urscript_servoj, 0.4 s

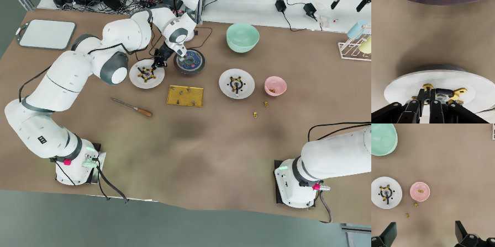R joints 5 -3 -7 -90 0 85 1, 521 -539 510, -2 0 -100, -3 -100 0, 88. L joints -39 62 2 -58 16 84 22, 541 232 56, -28 57 -77, -89 -46 -2, 12. Camera -230 -12 1044, 40 3 -92, 9 -100 1
servoj([0.0931, -0.0610, -0.1225, -1.5761, 0.0004, 1.4851, 0.0202]) # right
rq_move(0) # right
servoj([-0.6736, 1.0858, 0.0397, -1.0110, 0.2729, 1.4697, 0.3916]) # left
rq_move(219) # left

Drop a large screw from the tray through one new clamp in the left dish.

servoj([-0.6768, 1.0842, 0.0404, -1.0138, 0.2738, 1.4678, 0.3841]) # left
rq_move(254) # left
